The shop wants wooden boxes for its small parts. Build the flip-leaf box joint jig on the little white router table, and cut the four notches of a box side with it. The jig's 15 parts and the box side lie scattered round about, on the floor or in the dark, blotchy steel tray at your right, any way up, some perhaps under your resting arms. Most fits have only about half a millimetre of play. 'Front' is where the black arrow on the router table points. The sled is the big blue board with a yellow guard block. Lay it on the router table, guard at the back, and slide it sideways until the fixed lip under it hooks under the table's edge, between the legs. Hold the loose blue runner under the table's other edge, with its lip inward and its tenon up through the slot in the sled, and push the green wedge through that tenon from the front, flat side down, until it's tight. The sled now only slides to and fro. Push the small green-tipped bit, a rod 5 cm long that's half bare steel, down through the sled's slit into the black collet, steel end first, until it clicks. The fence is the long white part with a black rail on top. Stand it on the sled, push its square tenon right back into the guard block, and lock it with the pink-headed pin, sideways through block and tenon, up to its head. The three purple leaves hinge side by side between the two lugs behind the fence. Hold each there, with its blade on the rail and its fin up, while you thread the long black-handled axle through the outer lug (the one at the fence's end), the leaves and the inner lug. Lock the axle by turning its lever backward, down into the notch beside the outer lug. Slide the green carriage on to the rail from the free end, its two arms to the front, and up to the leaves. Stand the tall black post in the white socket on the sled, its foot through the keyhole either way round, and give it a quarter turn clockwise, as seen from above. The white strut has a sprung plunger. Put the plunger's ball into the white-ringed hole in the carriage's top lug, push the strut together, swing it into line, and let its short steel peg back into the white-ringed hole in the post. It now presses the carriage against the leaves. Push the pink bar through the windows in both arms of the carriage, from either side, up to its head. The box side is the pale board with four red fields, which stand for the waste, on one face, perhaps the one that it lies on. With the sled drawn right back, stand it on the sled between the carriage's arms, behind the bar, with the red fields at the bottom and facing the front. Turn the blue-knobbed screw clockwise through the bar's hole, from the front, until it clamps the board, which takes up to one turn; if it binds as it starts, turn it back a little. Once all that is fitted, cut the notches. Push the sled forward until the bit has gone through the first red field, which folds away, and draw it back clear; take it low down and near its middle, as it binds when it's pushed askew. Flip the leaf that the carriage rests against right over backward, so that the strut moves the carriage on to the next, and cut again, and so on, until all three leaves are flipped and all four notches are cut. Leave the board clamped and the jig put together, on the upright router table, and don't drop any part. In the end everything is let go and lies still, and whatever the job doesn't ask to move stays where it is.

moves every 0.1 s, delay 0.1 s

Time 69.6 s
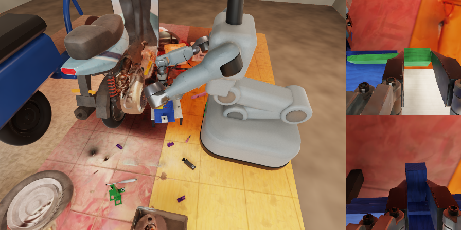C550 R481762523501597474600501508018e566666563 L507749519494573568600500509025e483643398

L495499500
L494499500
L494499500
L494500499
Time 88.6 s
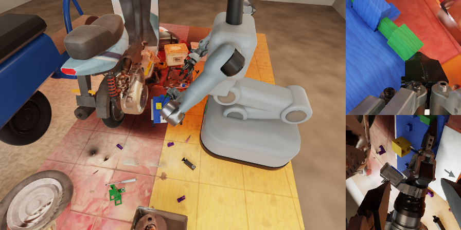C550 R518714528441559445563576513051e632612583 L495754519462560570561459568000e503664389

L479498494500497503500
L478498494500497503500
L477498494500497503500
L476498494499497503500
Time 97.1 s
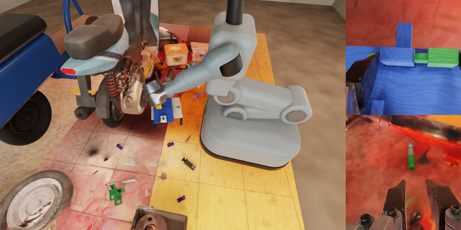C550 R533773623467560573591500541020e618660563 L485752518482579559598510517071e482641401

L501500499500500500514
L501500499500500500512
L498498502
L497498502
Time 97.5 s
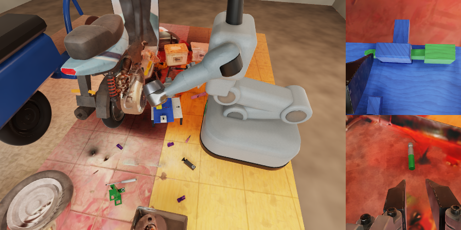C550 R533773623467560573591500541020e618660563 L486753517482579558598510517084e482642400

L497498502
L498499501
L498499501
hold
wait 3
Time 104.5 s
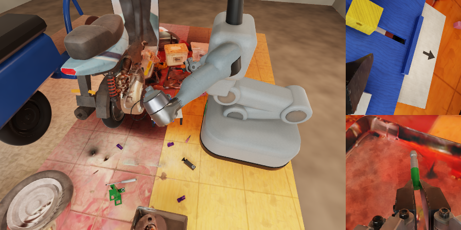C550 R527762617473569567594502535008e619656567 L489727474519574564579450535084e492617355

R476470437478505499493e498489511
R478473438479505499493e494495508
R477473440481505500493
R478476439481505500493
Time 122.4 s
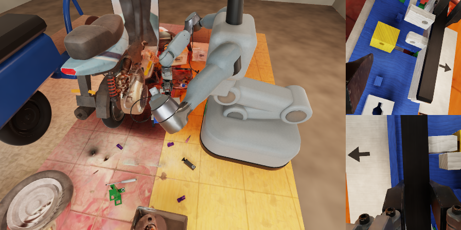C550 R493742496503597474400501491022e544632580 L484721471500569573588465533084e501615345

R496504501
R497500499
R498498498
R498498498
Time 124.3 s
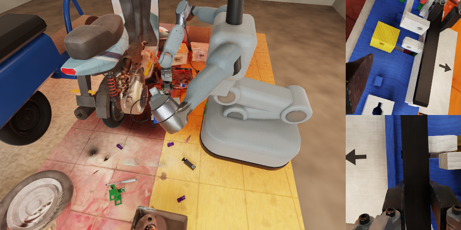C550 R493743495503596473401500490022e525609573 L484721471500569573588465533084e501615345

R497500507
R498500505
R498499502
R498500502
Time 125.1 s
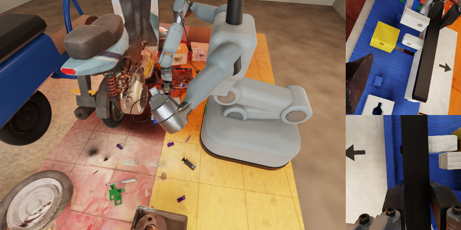C550 R492743497503597474400500491022e521603570 L484721470500569573588465533084e501615345

hold
hold
R499502500
R499505500
R500507500
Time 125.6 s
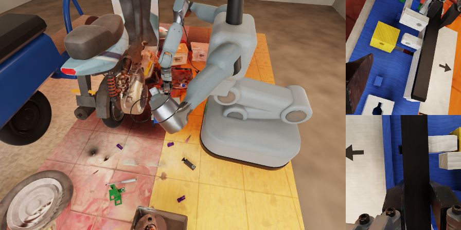C550 R492744497502597474400500491022e520604569 L484721470500569573588465533084e501615345

R501508500
R500507501
R500507501
R498506500
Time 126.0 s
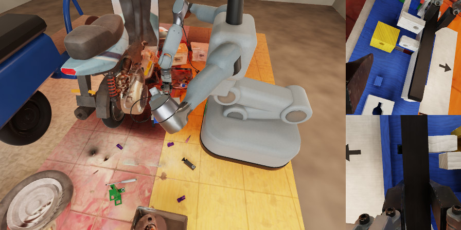C550 R492746497502597474400500491022e520605569 L484721470500569573588465533084e501615345

R498506500
R499504500
hold
hold
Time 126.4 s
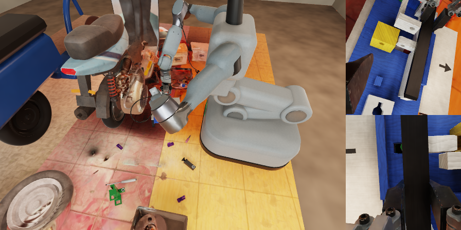C550 R491748497502597474400500491022e519606568 L484721470500569573588465533084e501615345

hold
R499500500
hold
R498500500
R497500499
R496500499
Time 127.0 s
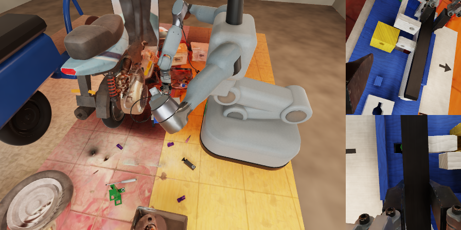C550 R491748497503597474400500491022e519606568 L484721470500569573588465533084e501615345

R496500500
R495500500
R495500500
R495500500
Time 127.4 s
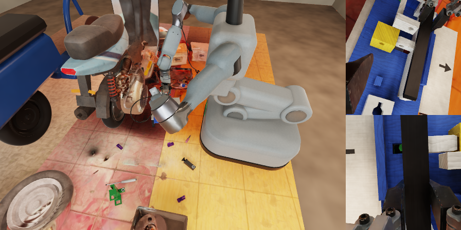C550 R490748497503597474400501491022e519607567 L484721470500569573588465533084e501615345

R495500500
R494500500
R493499500
R493499501
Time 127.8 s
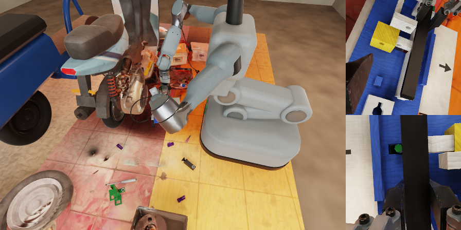C550 R489748496503597474400501490022e518607567 L484721470500569573588465533084e501615345

R492499500
R492499500
R492499500
R492499500
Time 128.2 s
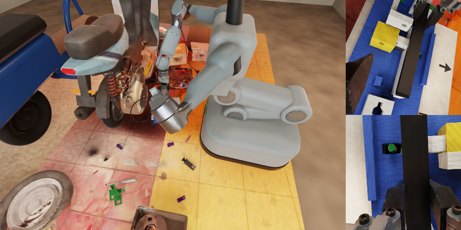C550 R486748496503597474400501490022e517607566 L484721470500569573588465533084e501615345

R492499500
R491499500
R492499500
R491499500
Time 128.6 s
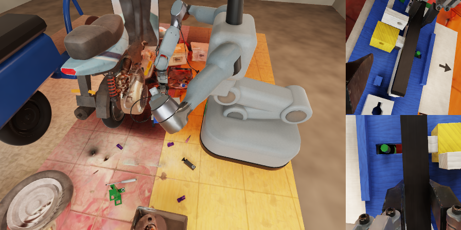C550 R485748496503597474400501490022e517607565 L484721470500569573588465533084e501615345

R491499500
R491499500
R492499500
R493498500
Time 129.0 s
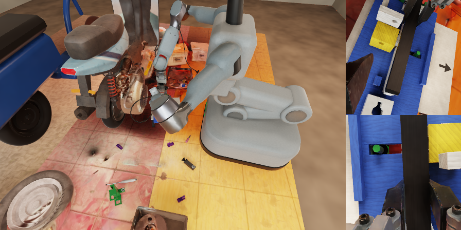C550 R482748496503597474400501490022e516607564 L484721470500569573588465533084e501615345

R493498500
R492498500
R490498500
R490498500
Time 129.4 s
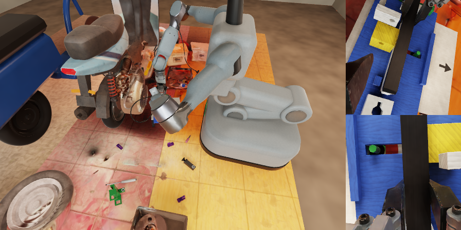C550 R481748496504597474400501490022e515607563 L484721470500569573588465533084e501615345

R490498500
R489497500
R488497500
R486497500
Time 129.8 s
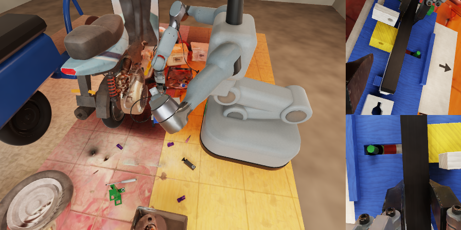C550 R481748496505597474401502490022e515607563 L484721470500569573588465533084e501615345

R486497500500501503490
R500500500500500500490
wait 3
R498500500500500500514
R498500500500500500510
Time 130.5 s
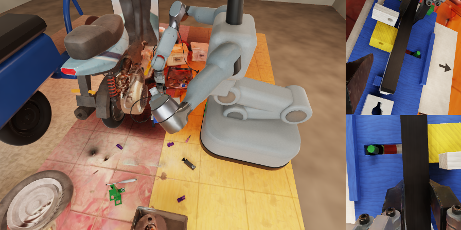C550 R481748496506596474401503490022e515607562 L484721470500569573588465533084e501615345

R498500500500500501508
hold
hold
hold
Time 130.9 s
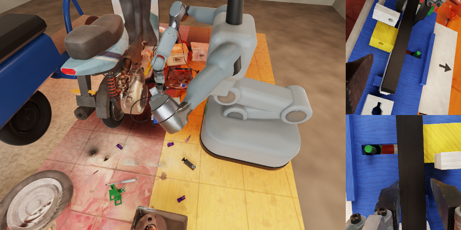C550 R481748496505596474401502490031e515607563 L484721470500569573588465533084e501614345

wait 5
R500491503 L510507485496512505460
R499481505 L519514471492523509460
R497469509498502499500 L524521458492521509460
R497462510495504498500 L528524452493518508475
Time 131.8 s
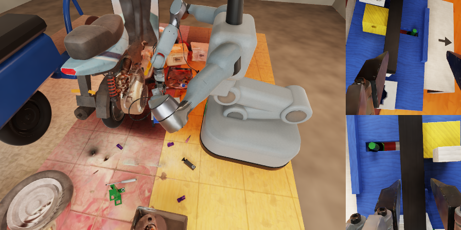C550 R481741498505596473400503491031e518603566 L490726461509575566597478512044e502612343

R496461515492506498500 L536528448494515506487
R497463518490507498500 L535527452495514506495
R497465523490507498500 L537529452495514505500
R497466524490507498500 L538530453495514505500
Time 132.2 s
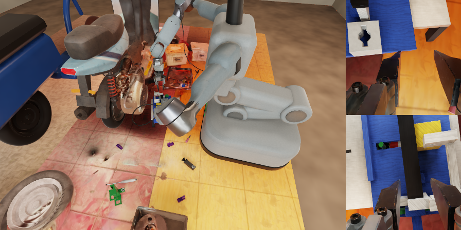C550 R480726505506592461400506500031e528596576 L504737440515581557599488490032e508610338

R496468526491507498500 L537534453494514505500
R495469528491507498500 L536536454494514505500
R494470530491508498500 L535540459493516506500
R494471532490508498500 L536545462492518507500
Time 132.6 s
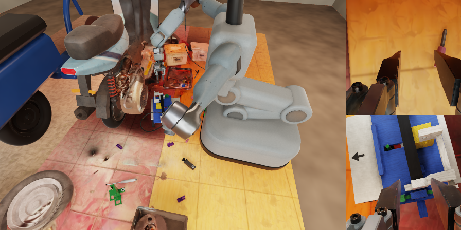C550 R479713516505585448401511509031e540593585 L518752422519587545595496469032e509612338

R494472532489509498500 L528541481494517506500
R493473534488510498500 L520536494495514505500
R494479528487511497500 L509526503497508503500
R495485523486512497500 L507519503
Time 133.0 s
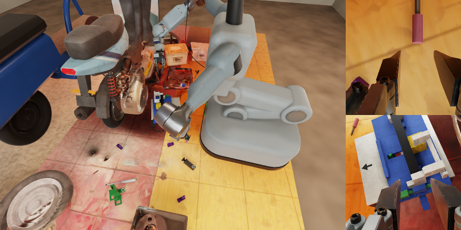C550 R478701528499572430404519521031e550593590 L527767418520591535587500450032e502619345

R498494513492507498500 L501510501
R499501507 L500503500
hold
hold
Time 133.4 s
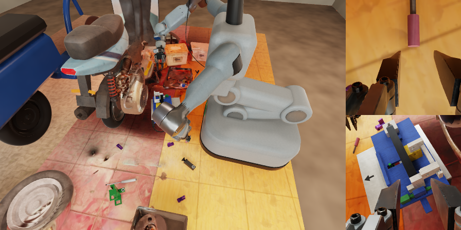C550 R478700530497569428405521524031e552595591 L527769419520591535587500450032e501623348

hold
L501510504
L503518507501499500500
L504520507
L503515503
L502511504
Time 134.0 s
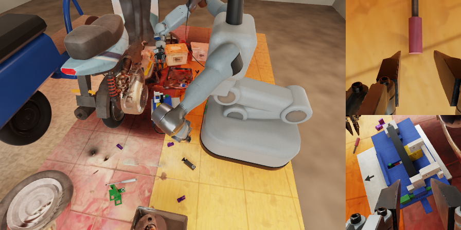C550 R478700530497569428405521524031e552595591 L528776421520591536587500451032e499628351

L502510504
L502509504
L501507503
L501506502
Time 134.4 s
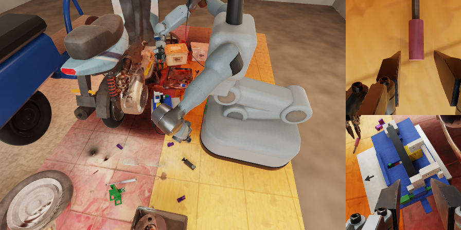C550 R478700530497569428405521524031e552595591 L529779422520591536587500451032e499631353

L501505502
L501505503
L501505503
L500504502
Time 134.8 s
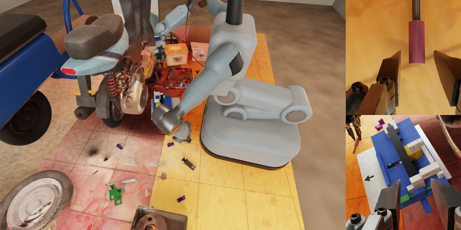C550 R478700530497569428405521524031e552595591 L530781423520591536587500451032e498633355

L500502501
hold
hold
hold
L500500501500500500469
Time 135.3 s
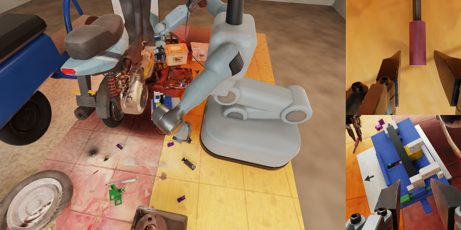C550 R478700530497569428405521524031e552595591 L530782423520591536587500451032e498633355

L500500500500500500469
L500500500500500500479
L500500500500500500487
L500500500500500500487
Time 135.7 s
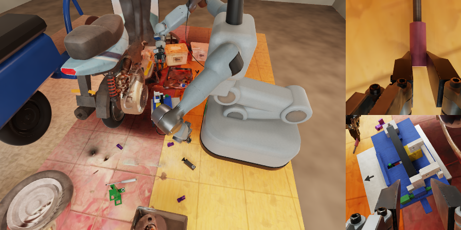C550 R478700530497569428405521524031e552595591 L530782423520591536587500451015e498632354

L500500500500500500487
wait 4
L500486500
L500473500
L499454501500498499490
L499442503501496499490
L495436509502494498490
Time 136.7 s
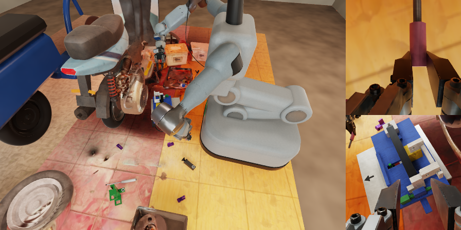C550 R478700530497569428405521524031e552595591 L528766423519591536589500454015e502622347

L493437512502493497490
L483440517502492498490
L478443518502492498490
L469447524503492498490
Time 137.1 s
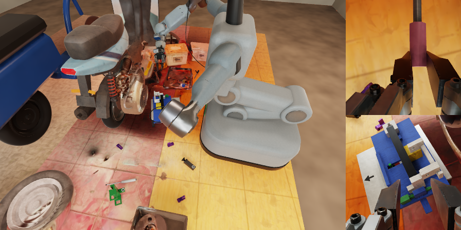C550 R478700530497569428405521524031e552595591 L523742427519590539593496464015e509609337

L463452526502491498490
L456461529502491499490
L453468531502491499490
L449480532502490498490
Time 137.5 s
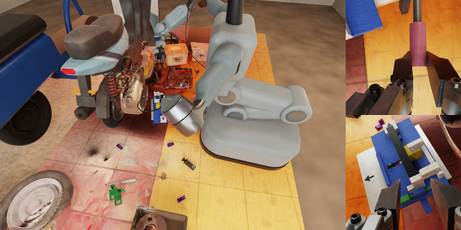C550 R478700530497569428405521524031e552595591 L508726438517588544597492478015e509604337

L446489534502490498490
L447505532501489498490
L449516532500488497490
L458533528500488497490
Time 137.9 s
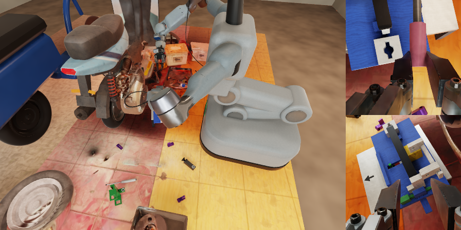C550 R478700530497569428405521524031e552595591 L488726453514586549599487494015e498607347

L463543526501489498490
L479545515500491497490
L486541509500492498490
L494532505500495498490
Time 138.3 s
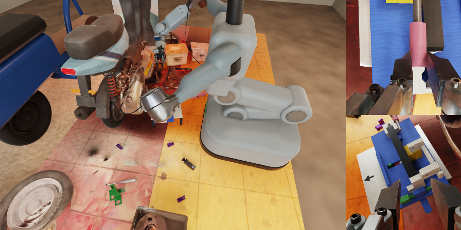C550 R478700530497569428405521524031e552595591 L477742462510585552599484507015e490616358

L498526504
L497516504
L498511503
L498505502
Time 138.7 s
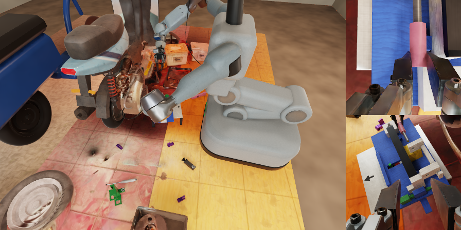C550 R478700530497569428405521524031e552595591 L477750463510585551598483509015e488622362

L500502501
hold
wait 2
L500500503500499500490
L501501505
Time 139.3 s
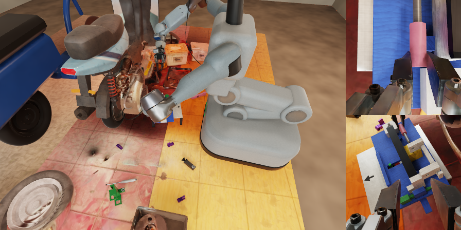C550 R478700530497569428405521524031e552595591 L477750464509585552598483510015e488623363

L503501504
L502501502
hold
hold
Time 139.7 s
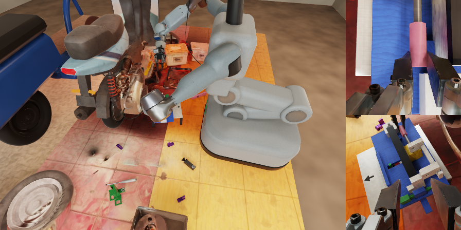C550 R478700530497569428405521524031e552595591 L477751465509585552598483510015e488623364

hold
L500500501
L500500502
L500500503
L500500503
L500500503
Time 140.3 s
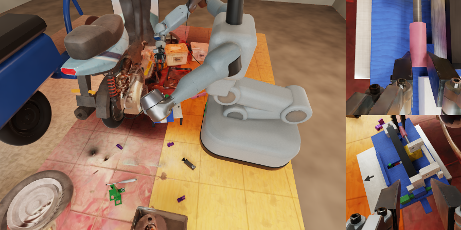C550 R478700530497569427405521524031e552595591 L477751466510585552598483510015e487623364

L499500503
L499499504
L500499505
L500498505
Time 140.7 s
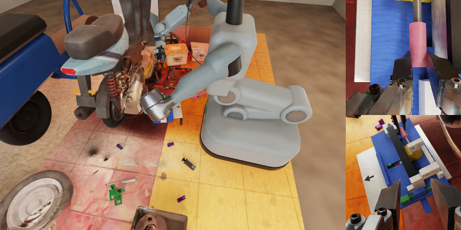C550 R478700530497569427405521524031e552595591 L477751467510585551598483510015e487624365

L499498506
L499498508
L499498509
L499498508
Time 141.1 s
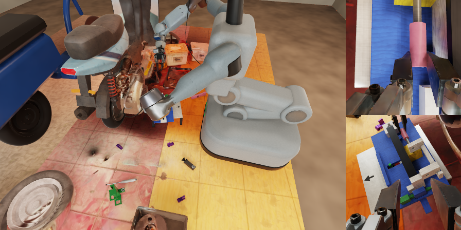C550 R478700530497569427405521524031e552595591 L477751469510586551598483510015e486624366

L499498507
L499498508
L499498508
L499498508
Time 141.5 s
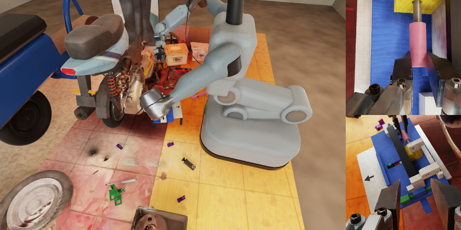C550 R478700530497569427405521524031e552595591 L477751471510586551598483510015e486625368

L499498508
L499498508
L499498508
L499498508
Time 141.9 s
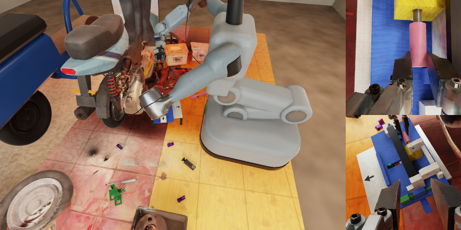C550 R478700530497569427405521524031e552595591 L477751473510586551598483510015e485625369

L499498508
L499498507
L499497507
L499497507
